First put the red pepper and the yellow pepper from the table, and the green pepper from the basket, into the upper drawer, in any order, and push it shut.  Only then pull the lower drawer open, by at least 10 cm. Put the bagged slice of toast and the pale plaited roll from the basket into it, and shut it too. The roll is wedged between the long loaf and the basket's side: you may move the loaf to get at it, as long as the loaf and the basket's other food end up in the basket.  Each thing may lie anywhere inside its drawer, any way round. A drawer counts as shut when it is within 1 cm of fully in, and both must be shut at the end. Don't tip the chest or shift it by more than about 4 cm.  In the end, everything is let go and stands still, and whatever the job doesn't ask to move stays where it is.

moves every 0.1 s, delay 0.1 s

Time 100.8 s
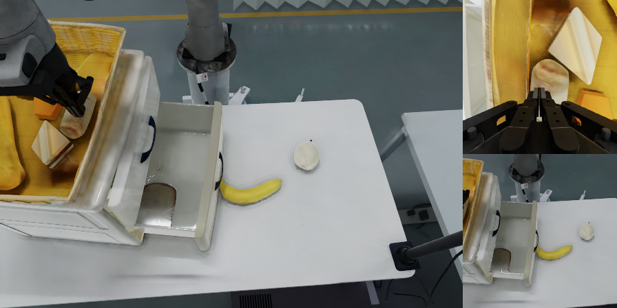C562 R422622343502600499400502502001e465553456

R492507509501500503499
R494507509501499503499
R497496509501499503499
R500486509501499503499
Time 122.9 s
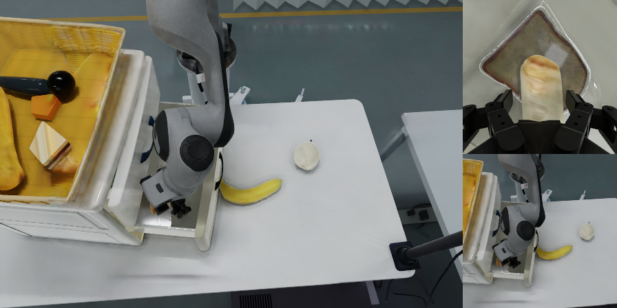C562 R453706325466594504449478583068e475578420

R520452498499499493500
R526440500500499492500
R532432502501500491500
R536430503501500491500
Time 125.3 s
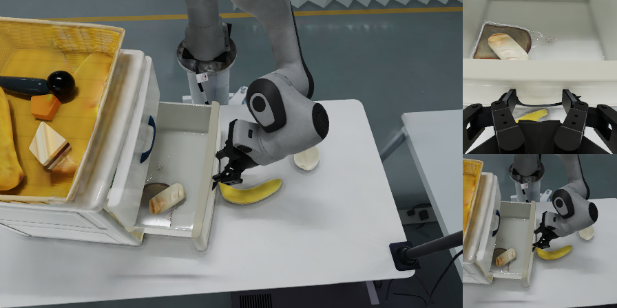C562 R487688342436577507511500599059e495570431

R410501509
R400502511
R404501512
R413501512
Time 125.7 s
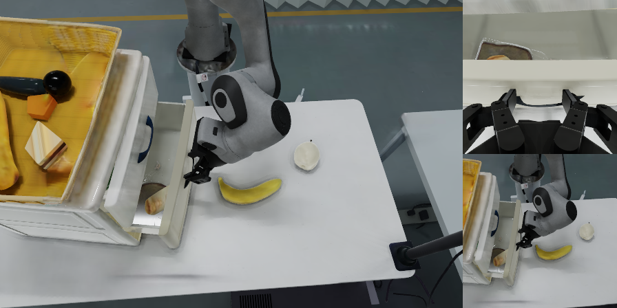C562 R465688344436577506512502599059e489566433

R431500511
R446501509
R457501507
R461501506
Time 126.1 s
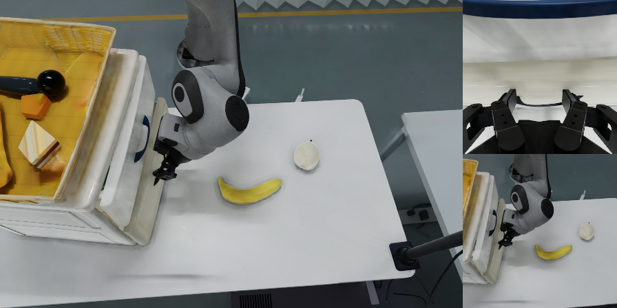C562 R447688346437577506511502599059e482564435

R469501505
R475501504
R478501503503499501500
R480501503503499501500
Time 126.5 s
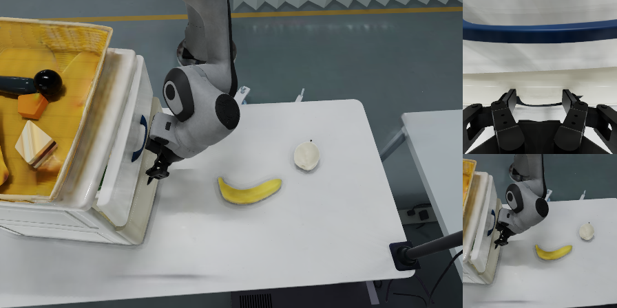C562 R443687347437577505511502599059e481563436

R480501503503499502500
R480501503502499502500
R480501503
R480501503
R480501502
R480501502
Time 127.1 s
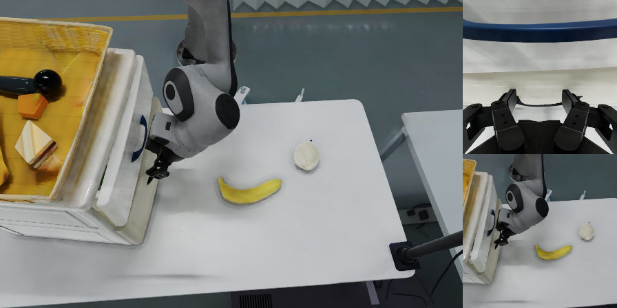C562 R443688347437577505511502599059e481563436

R480501502
R492493501502500501526
R504486500502500501526
R522475499502500501524
R542466496502499501512
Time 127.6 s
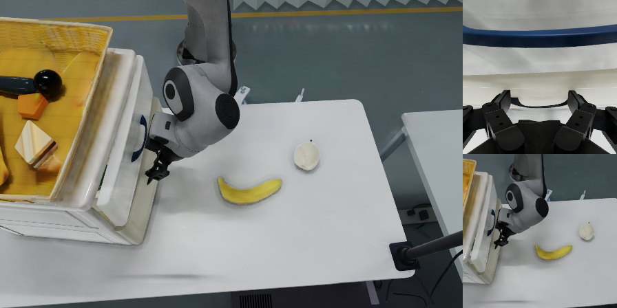C562 R443686347436577506511502599079e481563436

R557460493
R564459492
R557466493
R547474493502502498500
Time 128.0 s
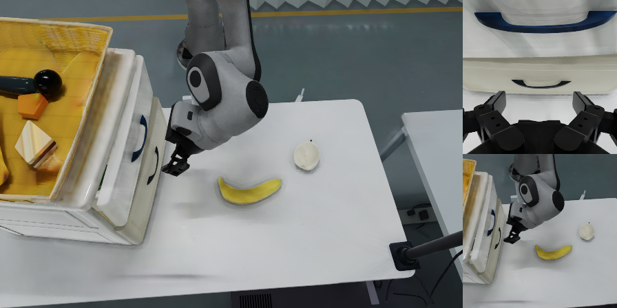C562 R457675346434575504509502600085e484560441

R529486495502502497500
R515495496502503497500
R507501497502503497500
R505502498503503497500
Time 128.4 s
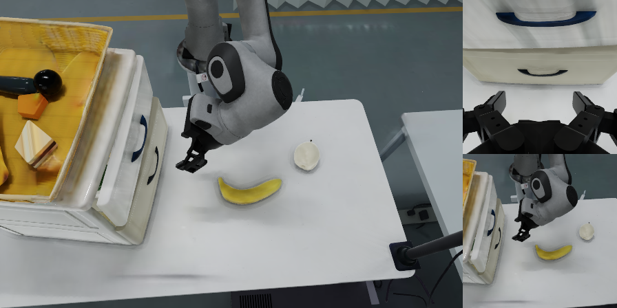C562 R466670345434575504508502600085e486559443

R505502498502503497500
R505502497502502497500
R504502496502501498500
R504502496
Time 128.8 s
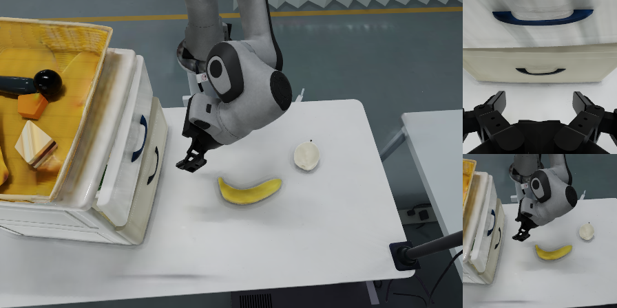C562 R466670346436576505510502599085e486559443

R503503497
R503504497
R502504498
R500502499
